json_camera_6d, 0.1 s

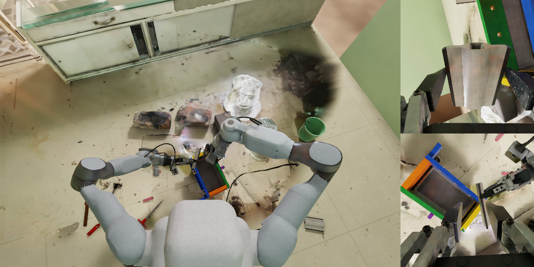R 32 133 1160, -34 49 80, -89 -45 -10, 33. L -33 169 1296, 93 10 35, -36 26 89, 74. Camera 1509, 2 -41 -91
{"right": {"position": [0.032, 0.133, 1.160], "rotation": [-0.315, 0.745, -0.588, -0.888, -0.450, -0.095], "gripper": 0.033}, "left": {"position": [-0.033, 0.169, 1.296], "rotation": [0.001, 0.959, -0.283, -0.362, 0.264, 0.894], "gripper": 0.074}}

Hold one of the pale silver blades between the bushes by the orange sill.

{"right": {"position": [0.032, 0.133, 1.160], "rotation": [-0.315, 0.745, -0.588, -0.888, -0.450, -0.095], "gripper": 0.034}, "left": {"position": [-0.018, 0.196, 1.257], "rotation": [-0.110, 0.947, -0.301, -0.274, 0.262, 0.925], "gripper": 0.060}}
